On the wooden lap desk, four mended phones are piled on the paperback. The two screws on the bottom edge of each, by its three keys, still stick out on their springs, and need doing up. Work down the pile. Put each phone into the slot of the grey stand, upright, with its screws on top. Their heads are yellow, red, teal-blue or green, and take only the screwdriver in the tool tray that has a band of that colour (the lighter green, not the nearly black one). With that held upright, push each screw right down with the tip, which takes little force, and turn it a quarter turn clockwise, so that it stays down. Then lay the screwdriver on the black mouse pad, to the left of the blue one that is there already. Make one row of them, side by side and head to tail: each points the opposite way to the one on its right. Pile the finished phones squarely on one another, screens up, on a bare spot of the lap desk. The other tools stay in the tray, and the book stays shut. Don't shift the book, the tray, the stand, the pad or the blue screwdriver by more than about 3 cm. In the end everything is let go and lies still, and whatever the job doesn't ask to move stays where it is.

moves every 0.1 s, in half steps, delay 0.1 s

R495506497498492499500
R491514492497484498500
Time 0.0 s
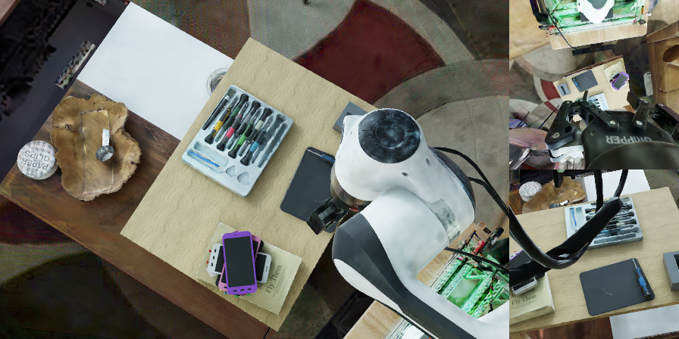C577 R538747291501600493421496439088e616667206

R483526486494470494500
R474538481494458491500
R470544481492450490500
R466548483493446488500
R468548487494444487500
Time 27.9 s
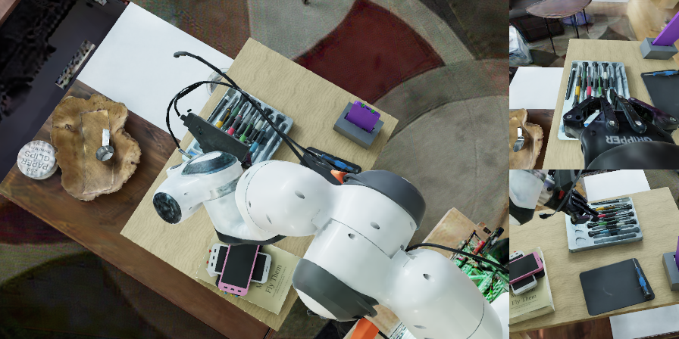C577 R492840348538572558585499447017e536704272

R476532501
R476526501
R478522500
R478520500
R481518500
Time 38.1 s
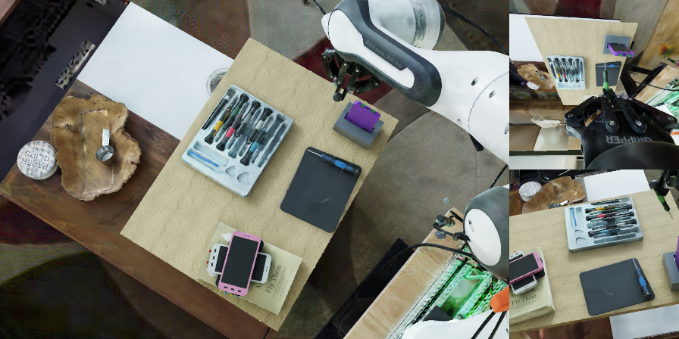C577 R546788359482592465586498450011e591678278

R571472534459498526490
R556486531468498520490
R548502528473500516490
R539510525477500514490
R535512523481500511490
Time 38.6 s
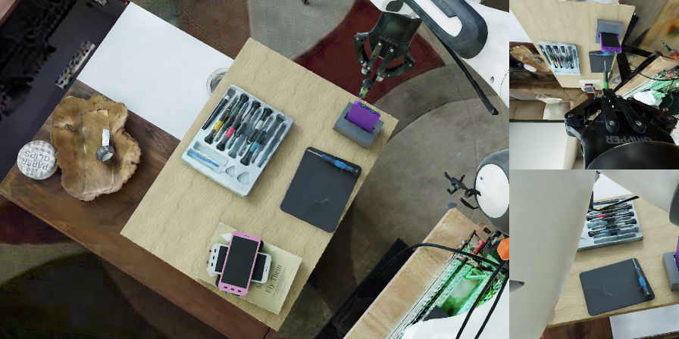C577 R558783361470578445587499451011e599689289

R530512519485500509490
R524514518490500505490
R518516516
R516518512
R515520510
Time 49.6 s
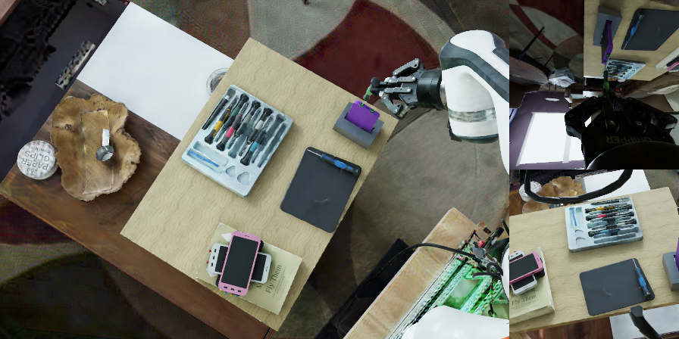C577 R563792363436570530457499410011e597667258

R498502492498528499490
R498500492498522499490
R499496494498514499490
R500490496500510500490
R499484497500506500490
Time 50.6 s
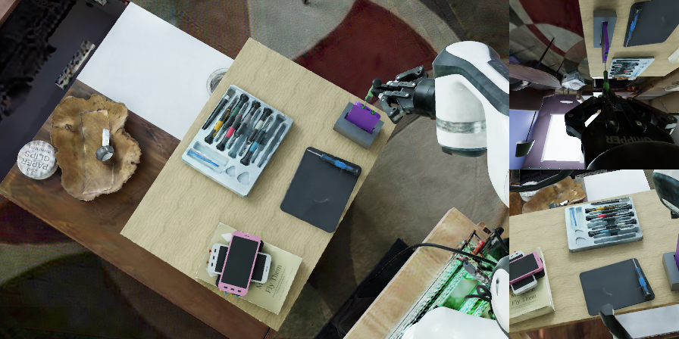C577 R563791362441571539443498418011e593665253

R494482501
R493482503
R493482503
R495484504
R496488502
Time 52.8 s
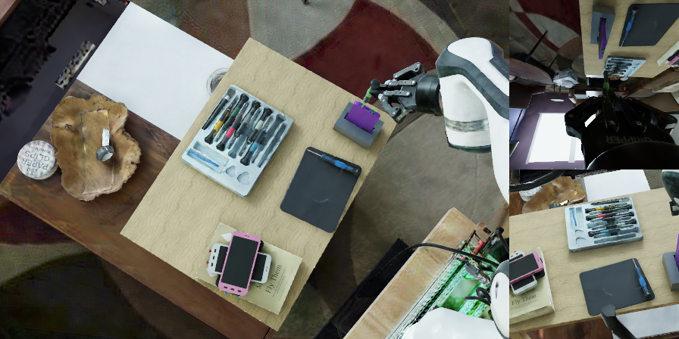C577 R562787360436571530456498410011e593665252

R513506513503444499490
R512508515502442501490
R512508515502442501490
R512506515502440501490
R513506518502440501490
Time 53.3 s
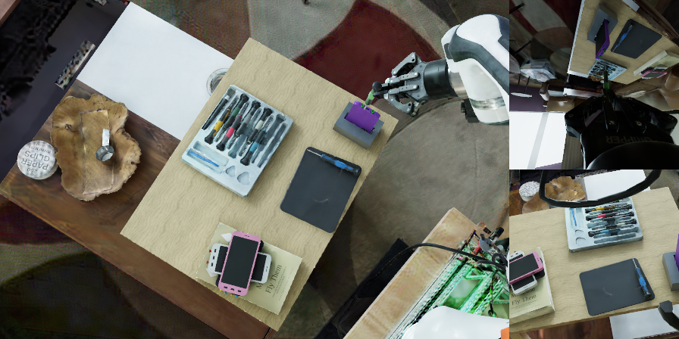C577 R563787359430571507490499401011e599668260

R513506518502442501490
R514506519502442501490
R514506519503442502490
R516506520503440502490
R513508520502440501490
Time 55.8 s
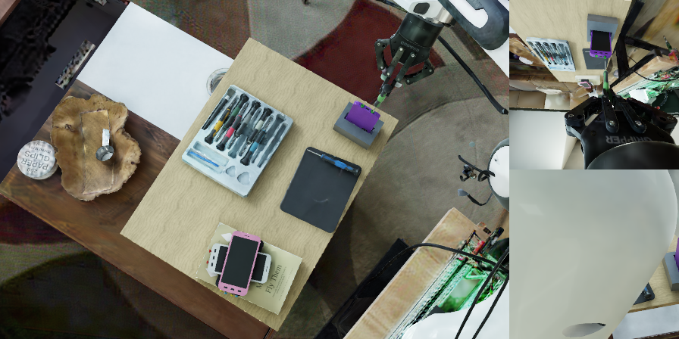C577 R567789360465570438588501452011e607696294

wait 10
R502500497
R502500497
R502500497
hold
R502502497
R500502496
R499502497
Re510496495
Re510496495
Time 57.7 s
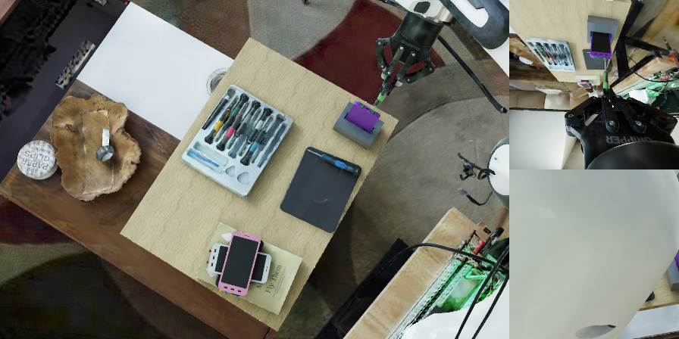C577 R568789360465570438588501452011e607697294

hold
hold
R499504502
R498504503
R498504503
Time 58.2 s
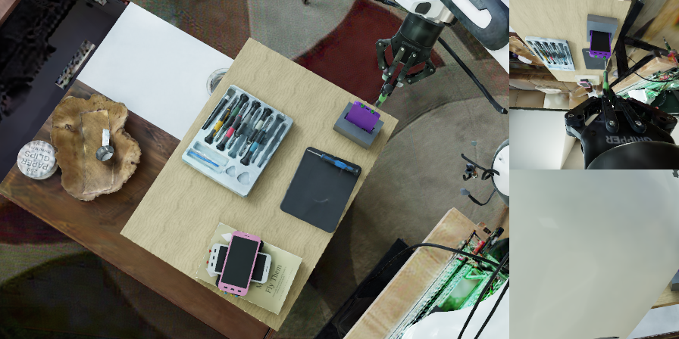C577 R568789360465570437588502452011e608697294

R498504503
R500504504
R500504504
R500504504
R498504503
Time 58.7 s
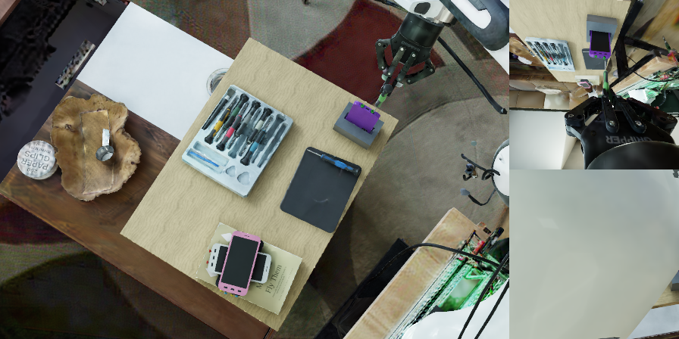C577 R568789360465570437588501452011e608697294

R498502503
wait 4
R499500502
R499502502
hold
R502502501
R502502501
R502502501
R502504501
R502504501e513504499
R500504500e514504500
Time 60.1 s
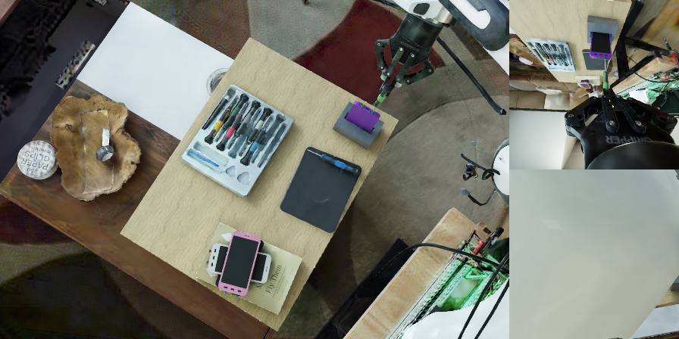C577 R568790360465570438588501452011e608697294

R500504500
R500504500
R500506500
R500506500
R500504500
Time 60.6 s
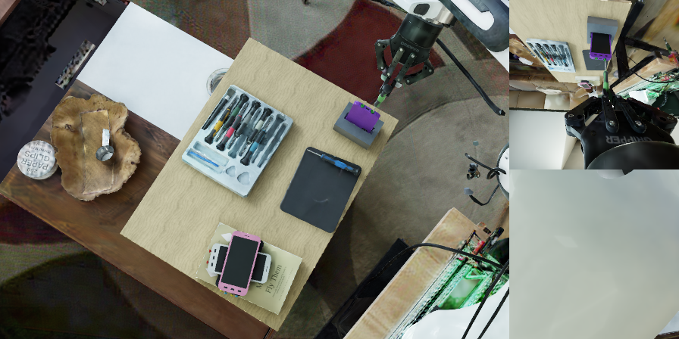C577 R568790360465570438588501452011e610698295

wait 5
R500504500
R500504500
R500506500
R499506502
R500510500
R501512498
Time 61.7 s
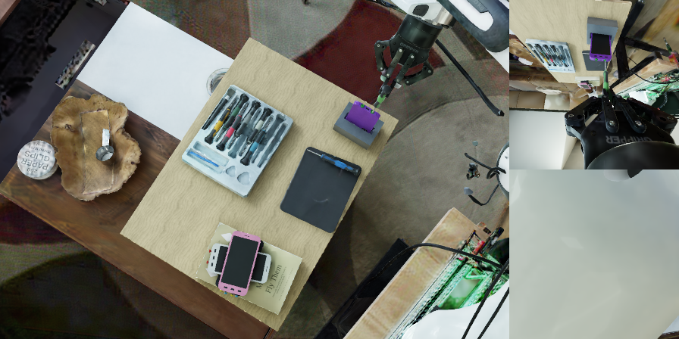C577 R568791360465570438588501452011e610699295

R501510498502504501490
R501510498502508501490
R501510498500518500490
R500510496500524500490
R500510493502532501490
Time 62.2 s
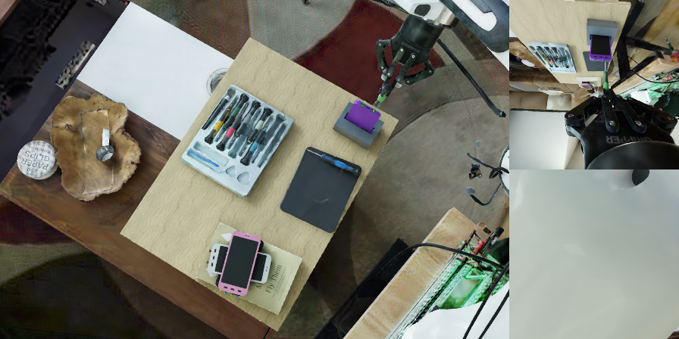C577 R568792361462570439586501448011e611698294

R499510490503534499490e522458462
R498510489503536499490
R497510486503538499490
R495510485500538500490
R495510485501538498490
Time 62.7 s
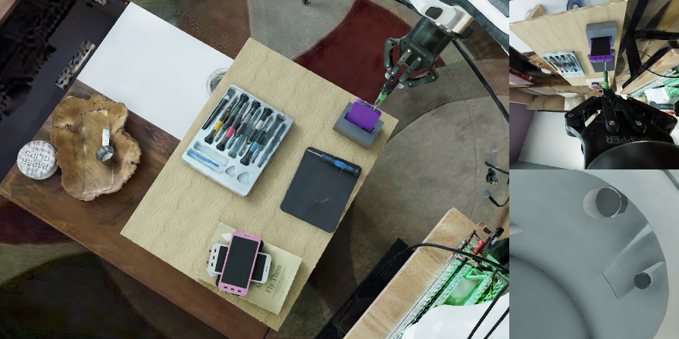C577 R569792362450570448573501432011e615694290

R495510485501538498490
R496508483501538498490
R496506483503538499490
R497506482503538499490
R497506482502538497490
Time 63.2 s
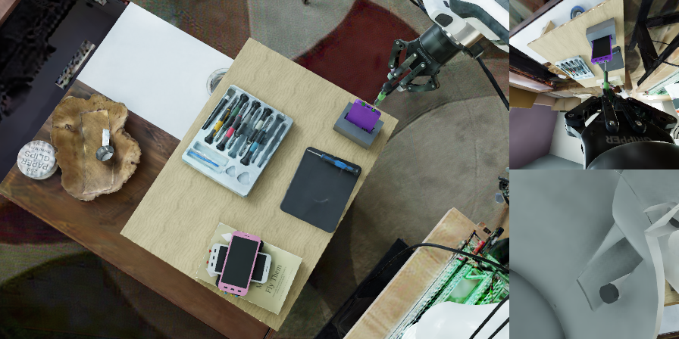C577 R569792362440569460556501417011e617688283

R497506482502538497490
R496506483502538497490
R496506483501538498490
R497508482501538498490
R499508483501538498490
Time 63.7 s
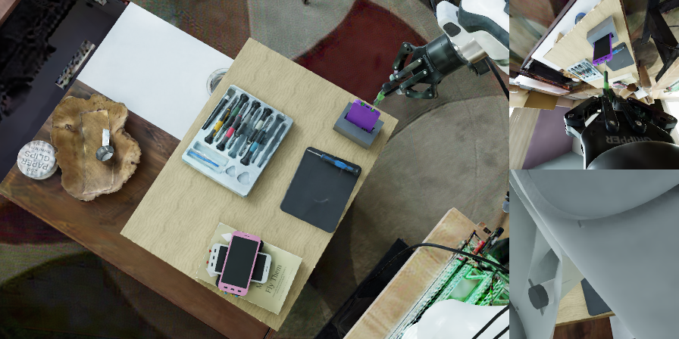C577 R568792361432569475536501407011e616681277

R500508481500538496490
R502508482500538496490
R500508481500538496490
R503508481500538496490
R504508479500538496490
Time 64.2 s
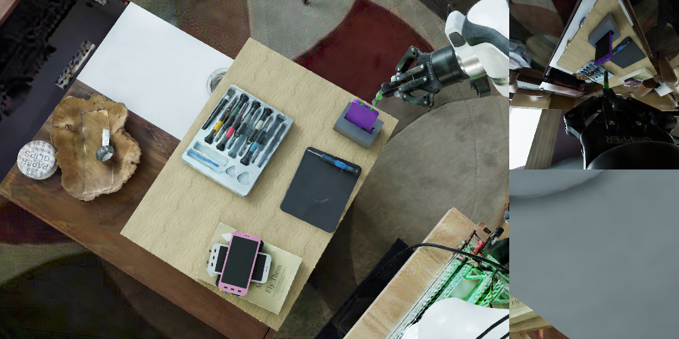C577 R568792361428569490515501401011e613676270

R504508479500538496490
R504508479500538496490
R504508479500540496490
R504508479500540496490
R504508479499538494490
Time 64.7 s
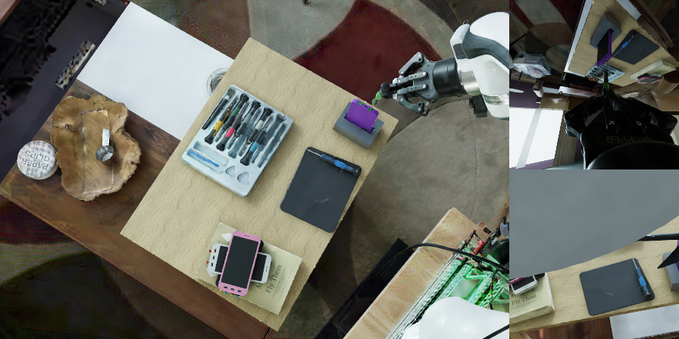C577 R568792361428569507492501400011e608671264

R504508479499538494490
R504508479498538496490
R505508477499538497490
R505508477499538497490
R505508477500536496490
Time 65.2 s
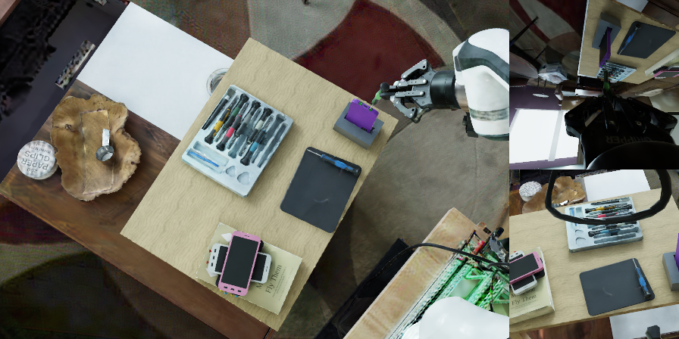C577 R567792361431569523469501405011e602667258

R504508479499536494490
R504508479499534494490
R504508479500532496490
R503506481500528496490
R505504482500522496490
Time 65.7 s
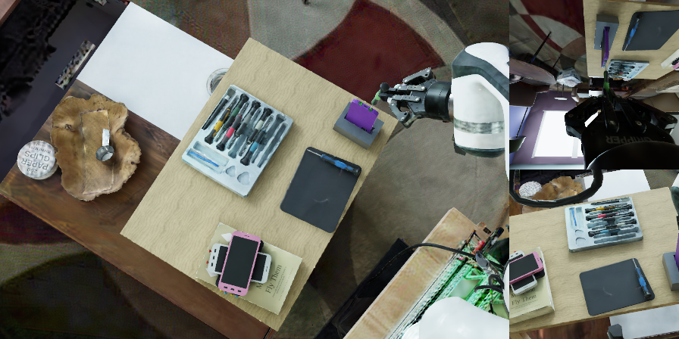C577 R567792360438569537449500414011e596665254

R505500482500514496490
R505494484500508496490
R506488487500504496490
R505482492
R503480492
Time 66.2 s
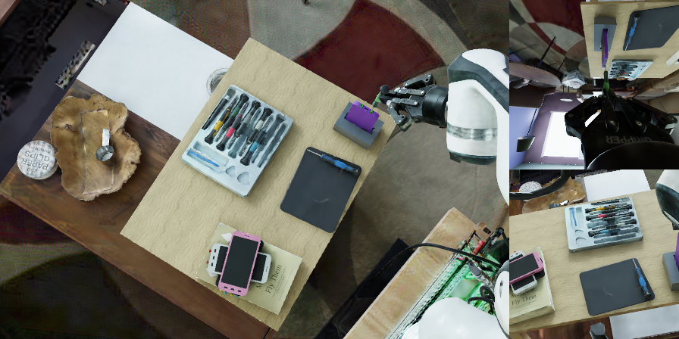C577 R567792359441570540444500417011e593664251

R503478492
R502482489
R502484489
R502486489
R502488489
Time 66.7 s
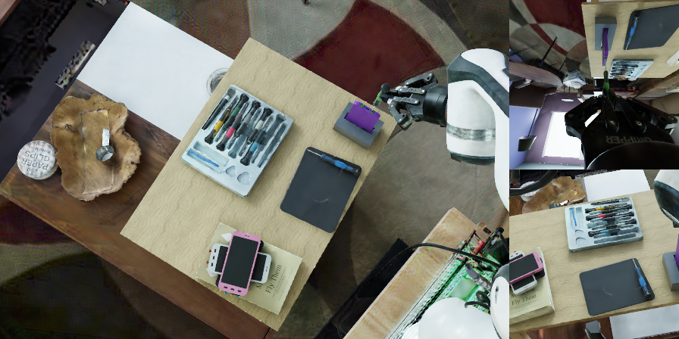C577 R568790359442570541443501418011e592664250

R501488491
R501488491
R502490494
R500492496
R501496498
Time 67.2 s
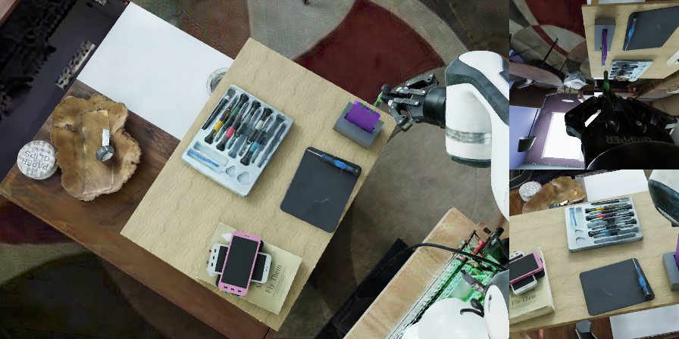C577 R568789358443571541443502418011e590663248

hold
hold
hold
R498502503
R498502503
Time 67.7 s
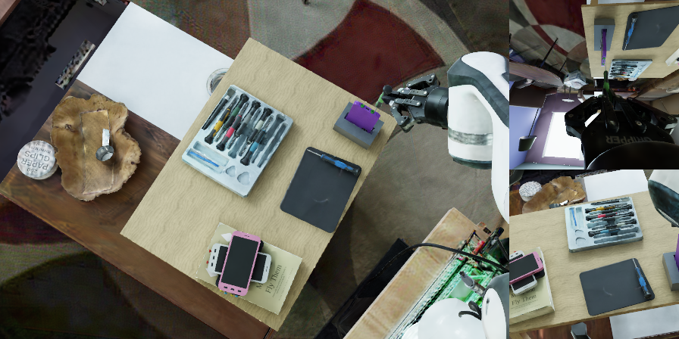C577 R568788357442571541443501418011e589663247

R498502503
R498502503
R498502503
R498502503
R496486507499496497490
R493470507497490493490
R487462513493478486490
R485456516488468478490
R484458518487464473490
R481466519487462468490
R478476519488460466490
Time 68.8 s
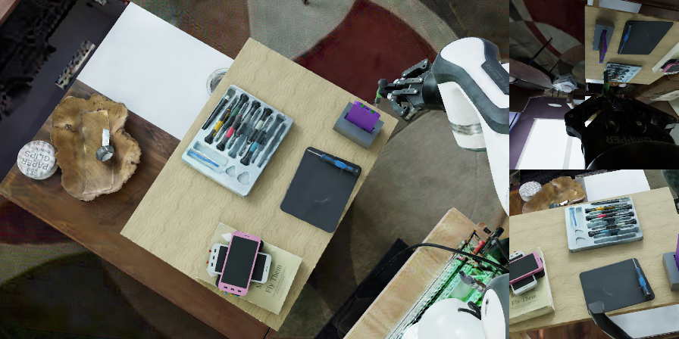C577 R566783359444579527458502409011e589663247

R475484520488460466490
R475490524490460467490
R476494527492462469490
R474496529493462467490
R473496528495464466490
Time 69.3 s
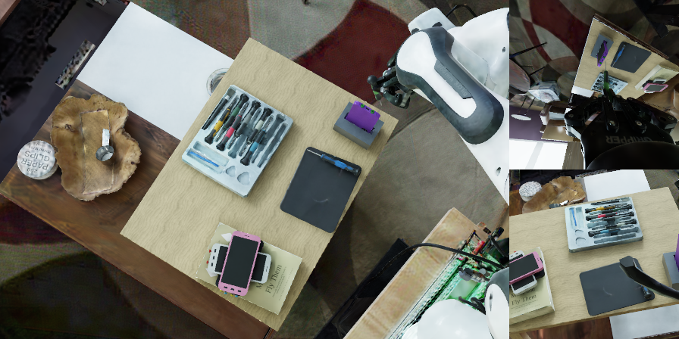C577 R562781360460591508484502401011e591664251

R470498528497464465490
R468498527499464464490
R467502526500466462490
R468502524503466462490
R467506522506468461490
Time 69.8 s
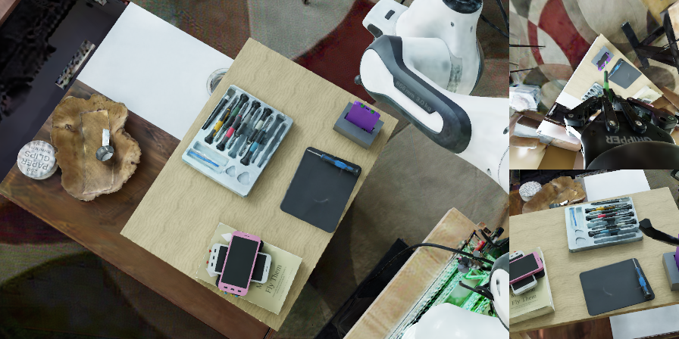C577 R557783362484599500509501400011e593666257

R467508522507470459490
R467512519511474457490
R466516516512476455490
R464524512515480455490
R461528508516484453490
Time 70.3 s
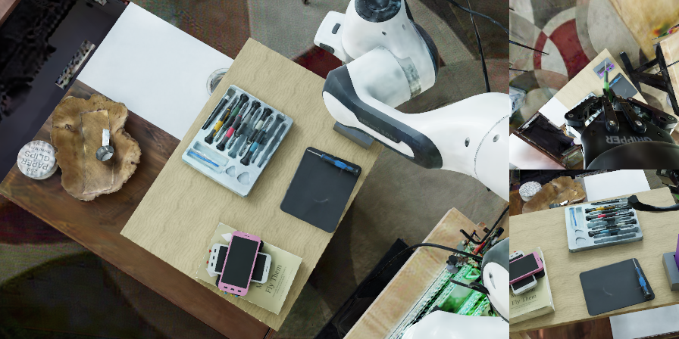C577 R552786363512599504529501404011e591669263

R458538502517492451490
R456546495520500451490
R454556487517512454490
R455564481517520459490
R465546495513518473490
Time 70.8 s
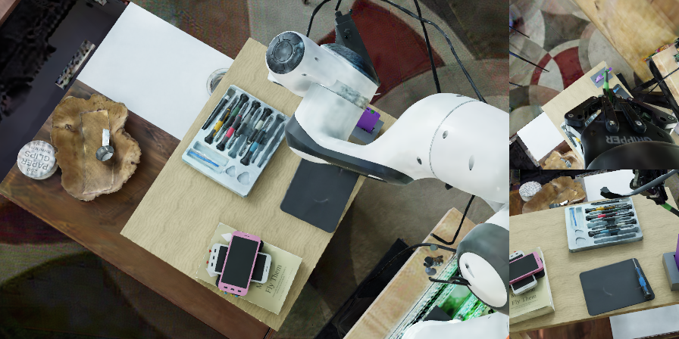C577 R546796357543590513532498405011e584674271

R468550494511524476490
R473554490510532478490
R476542497509528482490
R471552489508532484490e452558550
R471560482507538485490e449564550
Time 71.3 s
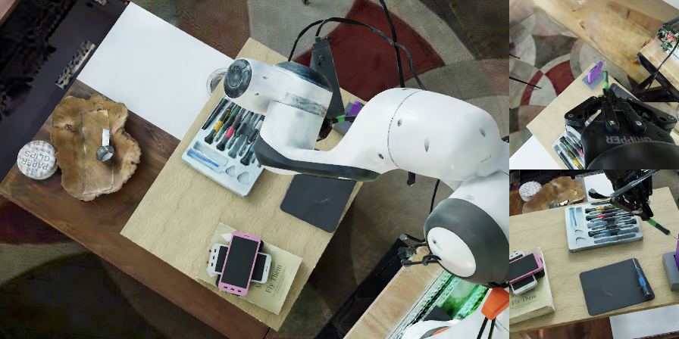C577 R543806351558581507515498401011e577682281

R474544488506530490490
R471554479503536492490
R472560473502544494490
R475546479502536497490
R474556478502538497490
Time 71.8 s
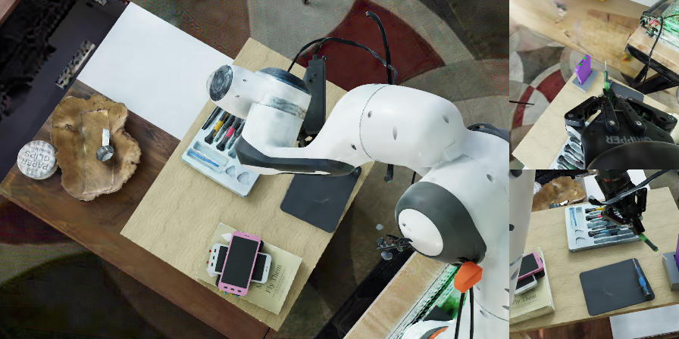C577 R541817345565576495494499400011e571691287

R474564474502542497490
R476554478501536498490
R476566478501536498490
R478572479500536500490
R477576480500536500490
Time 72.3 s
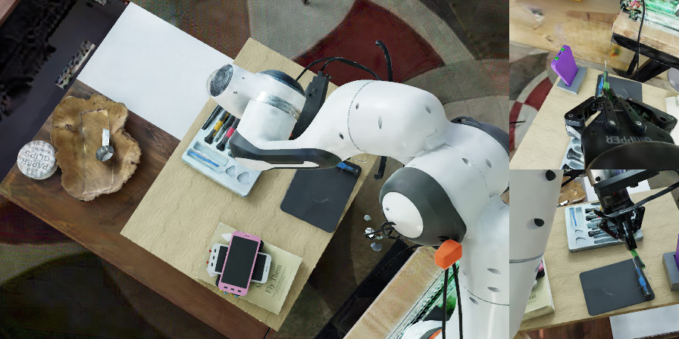C577 R540829339564575481472499404011e568700293

R477576488502528501490
R475570494503522502490
R474562500503516502490
R471552505504510505490
R470544509504508505490
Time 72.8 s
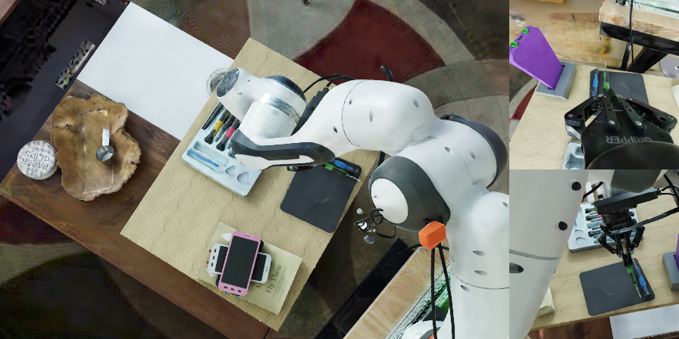C577 R541841335562573472459499409011e567709298

R472532511506506506490
R474526512506504506490e481516500
R475524513506504506490e482514498
R475518513506504506490
R474518512504502505490
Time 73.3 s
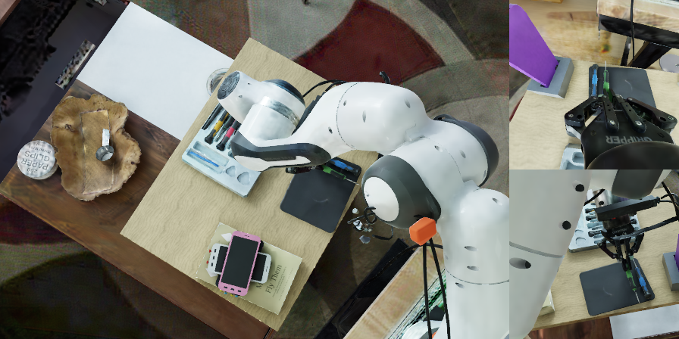C577 R541847335561573471458499409011e565713299

R474520512504502505490
R475522510504502505490
R476522511504502505490
R476518511504502505490
R477514514506502506490
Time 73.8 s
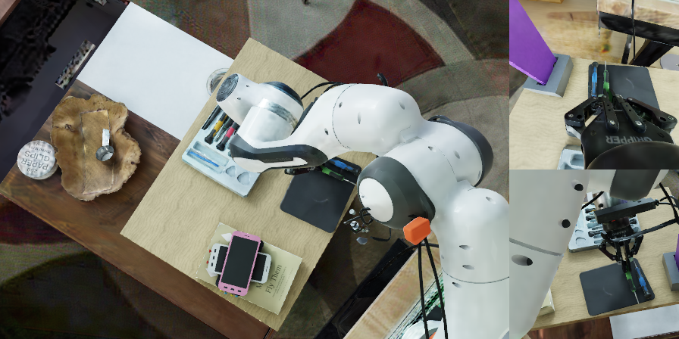C577 R540849335562573471458499409011e564715299

R477510514506502506490
R477508514506502506490
R478506512506502506490
R478506512506502506490
R482504510504502505490
